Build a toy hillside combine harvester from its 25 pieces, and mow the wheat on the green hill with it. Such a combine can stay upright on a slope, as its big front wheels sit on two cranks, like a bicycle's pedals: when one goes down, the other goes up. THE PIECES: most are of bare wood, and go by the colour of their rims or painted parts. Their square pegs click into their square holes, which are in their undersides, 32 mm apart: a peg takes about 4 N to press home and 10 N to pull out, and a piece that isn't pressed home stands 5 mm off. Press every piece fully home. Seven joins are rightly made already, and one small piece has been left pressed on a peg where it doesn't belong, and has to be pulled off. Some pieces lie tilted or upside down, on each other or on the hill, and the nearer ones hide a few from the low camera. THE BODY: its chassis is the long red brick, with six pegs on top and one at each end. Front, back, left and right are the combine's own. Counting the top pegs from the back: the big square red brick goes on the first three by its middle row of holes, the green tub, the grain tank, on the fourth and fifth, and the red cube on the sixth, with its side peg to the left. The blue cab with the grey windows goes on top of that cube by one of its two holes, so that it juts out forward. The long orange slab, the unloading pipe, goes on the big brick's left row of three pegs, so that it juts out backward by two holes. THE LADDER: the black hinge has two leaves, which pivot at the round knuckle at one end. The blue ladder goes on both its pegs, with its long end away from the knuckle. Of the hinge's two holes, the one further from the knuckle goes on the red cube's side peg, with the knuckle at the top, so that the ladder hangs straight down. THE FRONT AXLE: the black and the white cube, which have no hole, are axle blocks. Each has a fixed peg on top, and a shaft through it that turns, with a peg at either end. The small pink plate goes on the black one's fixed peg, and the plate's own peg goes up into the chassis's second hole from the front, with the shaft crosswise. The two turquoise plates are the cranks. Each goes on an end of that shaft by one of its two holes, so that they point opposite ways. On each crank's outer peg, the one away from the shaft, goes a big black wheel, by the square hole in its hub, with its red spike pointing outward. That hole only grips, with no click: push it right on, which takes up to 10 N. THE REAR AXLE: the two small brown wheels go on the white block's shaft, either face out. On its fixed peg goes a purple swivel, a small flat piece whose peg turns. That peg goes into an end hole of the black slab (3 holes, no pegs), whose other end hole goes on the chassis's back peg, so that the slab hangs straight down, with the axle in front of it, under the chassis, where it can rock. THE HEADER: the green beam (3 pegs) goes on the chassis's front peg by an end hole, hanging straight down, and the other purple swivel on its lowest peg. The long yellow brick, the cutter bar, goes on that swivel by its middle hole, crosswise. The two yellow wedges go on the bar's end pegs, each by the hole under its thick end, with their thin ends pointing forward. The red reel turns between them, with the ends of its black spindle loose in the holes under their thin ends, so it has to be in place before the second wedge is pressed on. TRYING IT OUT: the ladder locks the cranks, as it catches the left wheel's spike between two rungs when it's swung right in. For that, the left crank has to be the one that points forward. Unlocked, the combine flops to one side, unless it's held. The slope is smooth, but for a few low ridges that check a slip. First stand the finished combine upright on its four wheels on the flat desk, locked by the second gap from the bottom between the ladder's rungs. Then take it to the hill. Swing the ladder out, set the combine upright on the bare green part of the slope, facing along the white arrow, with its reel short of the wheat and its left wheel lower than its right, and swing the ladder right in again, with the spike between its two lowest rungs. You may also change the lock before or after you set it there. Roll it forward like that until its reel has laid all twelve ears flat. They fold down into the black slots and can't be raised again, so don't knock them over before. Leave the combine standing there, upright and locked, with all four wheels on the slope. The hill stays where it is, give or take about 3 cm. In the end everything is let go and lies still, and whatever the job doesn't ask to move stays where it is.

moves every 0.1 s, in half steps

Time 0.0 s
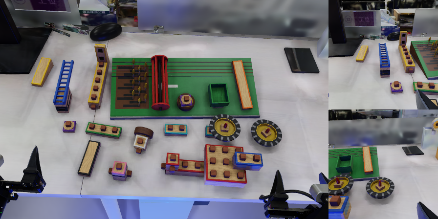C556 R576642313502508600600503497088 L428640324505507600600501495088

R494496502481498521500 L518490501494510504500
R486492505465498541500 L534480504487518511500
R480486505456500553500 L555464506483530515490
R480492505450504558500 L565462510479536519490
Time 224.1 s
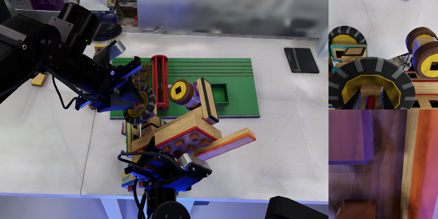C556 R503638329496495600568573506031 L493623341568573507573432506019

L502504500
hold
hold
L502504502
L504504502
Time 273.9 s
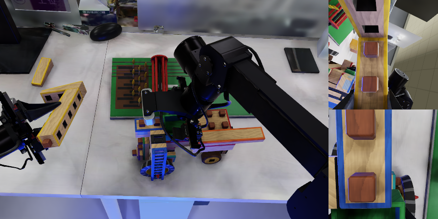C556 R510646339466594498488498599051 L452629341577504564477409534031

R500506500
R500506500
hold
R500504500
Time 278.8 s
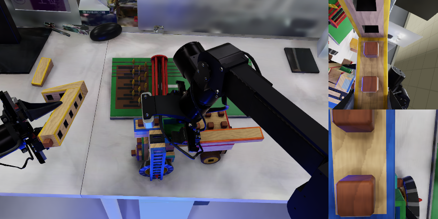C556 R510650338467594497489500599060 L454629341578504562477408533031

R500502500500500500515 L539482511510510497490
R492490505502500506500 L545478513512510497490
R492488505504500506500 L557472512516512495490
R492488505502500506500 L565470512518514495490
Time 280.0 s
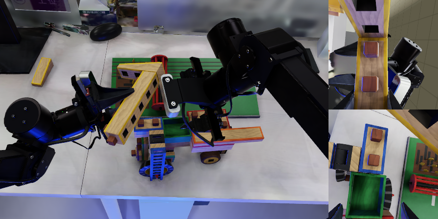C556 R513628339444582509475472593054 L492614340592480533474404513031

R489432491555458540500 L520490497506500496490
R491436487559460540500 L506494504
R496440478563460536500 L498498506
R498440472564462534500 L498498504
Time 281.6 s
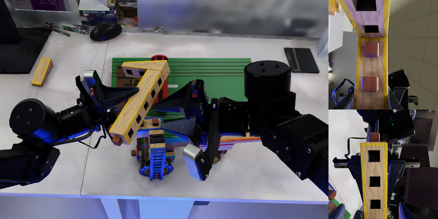C556 R501610325406530518472405511052 L494613340592478533473404511031

R479506511
R493502509
R499498508
R498498506
R498498506
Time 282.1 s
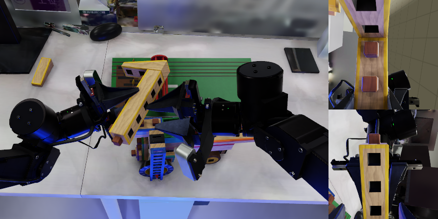C556 R499611325406530519472405511052 L494613340592478533473404511031

R498498506
R498500504
hold
hold
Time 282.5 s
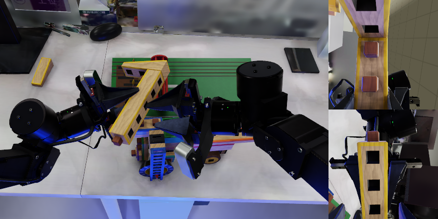C556 R499611326407530520472405511052 L494613340592478533473404511031

hold
hold
R484504503
R470506506502500502500
R464508508
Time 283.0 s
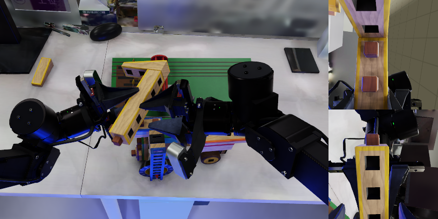C556 R495612326406529520472405511052 L494613340592478533473404511031

R466506508
R470506508
R476504508
R482502507
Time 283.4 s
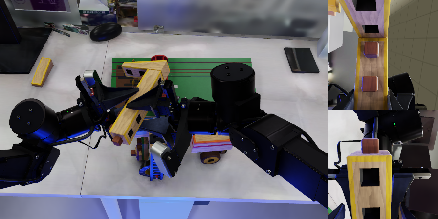C556 R490614328406529520472404511052 L494613340592478533473404511031

R486502505
R492500503
hold
R500496500500500500460
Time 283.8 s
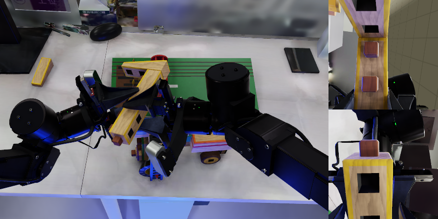C556 R488614328406529520473404511045 L494613340592478533473404511031

R500498500500500500460
R500500500500500500463
R500500500500500500469
R500500500500500500469
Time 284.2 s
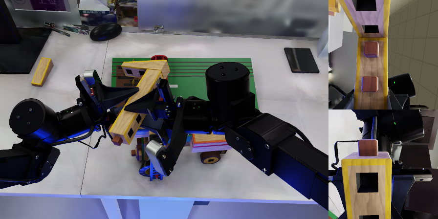C556 R488614328407529520472404511031 L494613340592478533473404511031

R500500500500500500469
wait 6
L502502500500502500519
L500502500500502500519
L500502500500500502515
hold
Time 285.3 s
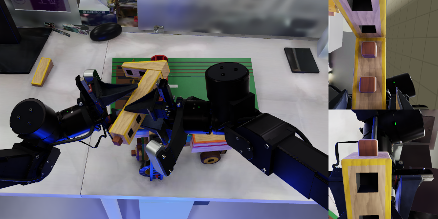C556 R488614328407529520472405511031 L494613340592477533473404510048

hold
hold
hold
L484502497498500502500
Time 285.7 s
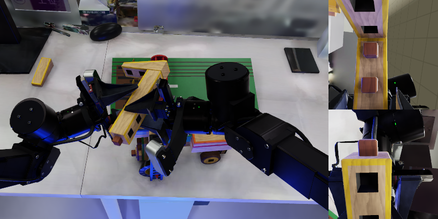C556 R488614328407529520472405511031 L493613340592478533473404511048

L470506496496500502500
L451512491492502505500
L441514484488502507500
R504486498496500506490 L429518493487498511480
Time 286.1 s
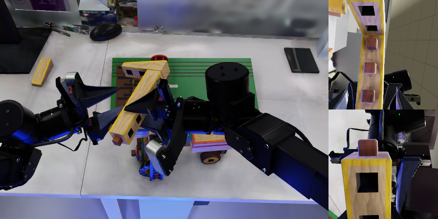C556 R488614328407529520473405511031 L483614338592483534477404514044

R508472493493502513490 L426526507483496515480
R515452483487502519490 L445526548483490519475
R519442479482504525490 L469520580488488523485
R524432470474502530490 L493520603494486526493
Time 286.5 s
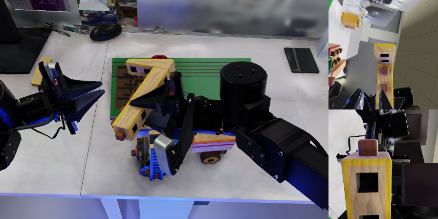C556 R491606325404520520485403520031 L474616349591496541488403519016

R528428464468500534490 L508526610496484530500
R523424460459494539490 L523534609500486536500
R519424461451488539490 L533538604501488540500
R508440469440482536490 L536548590501494546500
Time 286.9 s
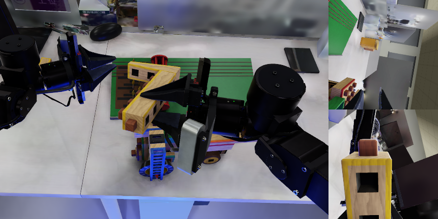C556 R495592319401501514506411545031 L479621370586516548508402518016

R498454476436480532490 L536554580501498550500
R485478489430476525490 L536562564502504554500
R476492500427472519490 L538566552502506556500
R464508506427470511490 L534570534500514560500
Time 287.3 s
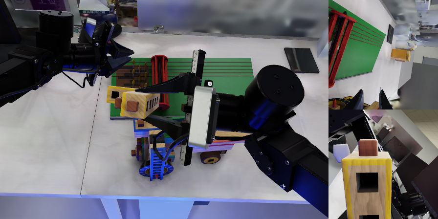C556 R492589317401489500507439579031 L487630383578542546541410515016

R461512509428468509490 L532572522500518562500
R461524511428468505490 L526576504498526562500
R463534511428468501490 L524578492498532564500
R474540508438470496490 L517574481496536560500
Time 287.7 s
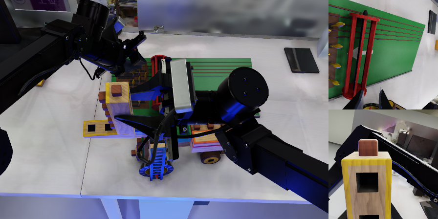C556 R484596319402484486489480597031 L493642385563569535573432504016

R486544505446474496490 L512570473496536554500
R506540504466486498490 L512564477495526538500
R520538503482494499490 L515560487496518526500
R516520503492500501490 L510536495499508512500
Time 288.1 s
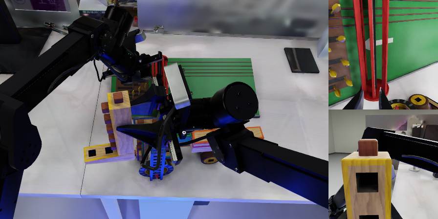C556 R485603318404483478478498598031 L497653382551583524586449492016

R506508506 L502516496498504506500
R500500506 L498502498
R500500506
R498500506 L496506498
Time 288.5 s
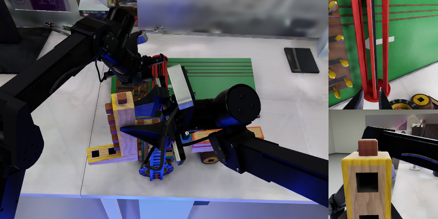C556 R486604319404483479479499598031 L497653382550583524586450491016

R498500506 L496506498
R500500506 L498504498
hold
hold
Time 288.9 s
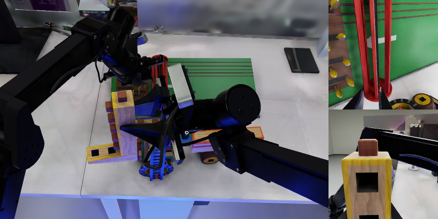C556 R486604319404482480480500598031 L497654382550584523587451491016

hold
hold
L507512508502498498500
L515526511
L521534513
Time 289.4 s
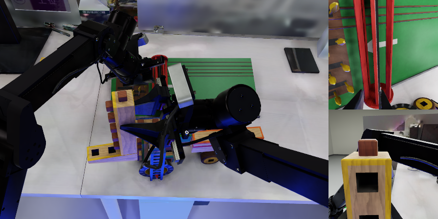C556 R486604319404482480480500598031 L498657383550583524587451491016

L523534510
L523526508
L519520509
L515512507
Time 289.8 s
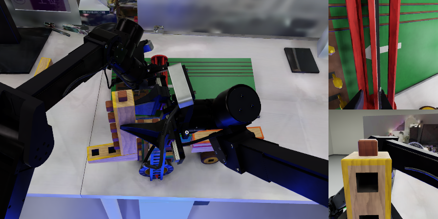C556 R486604319404482481480500598031 L501663384550584523587451492016

L513506507
L508502505
L506500502
L504498502
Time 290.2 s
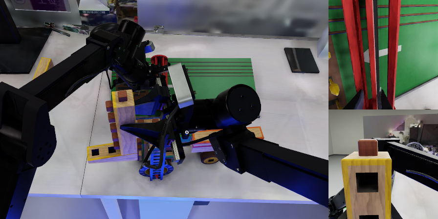C556 R486604319404482480480500598031 L502664385550583524587451491016

L504498502
L504498500502500498484
L504498500502500498484
L504496500
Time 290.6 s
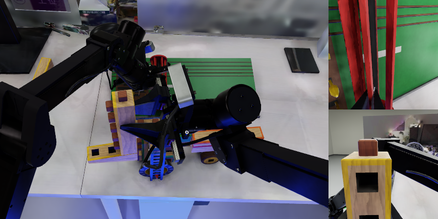C556 R486604319404482481480500598031 L502664385550583524586450491004

L502496500
hold
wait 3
L506480498
L512464493
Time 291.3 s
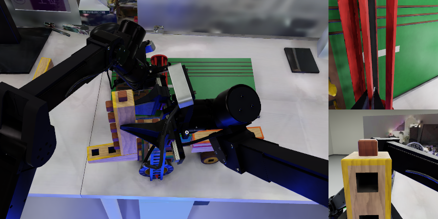C556 R486604319404482481480500598031 L502662385550583524586450491004

L507444489504502496497
L499432488508502493497
L485418487513504489497
L477412486515506487497
